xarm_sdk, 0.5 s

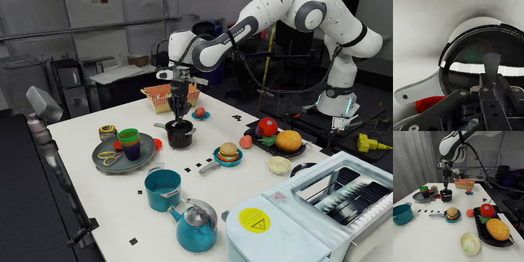R 729 -275 115, 13 7 -99, -8 99 6, 11. Camera 1254 546 622, -52 -69 -50, -80 60 -1
arm.set_servo_cartesian([729.4, -275.4, 115.0, 176.5, 7.7, -175.6])
arm.set_gripper_position(111)

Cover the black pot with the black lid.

arm.set_servo_cartesian([727.9, -274.8, 117.0, 176.4, 7.6, -175.6])
arm.set_gripper_position(369)
